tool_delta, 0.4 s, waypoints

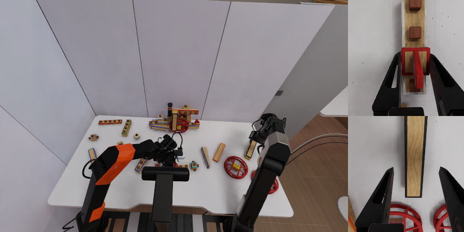R 516 721 484, 16 96 23, 81 0 -58, 53. L 33 762 351, 50 87 3, 10 -2 -99, 31. Camera 808, 3 72 70, 100 -4 0

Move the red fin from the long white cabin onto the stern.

R499500502500500500501 L508501480501497499469
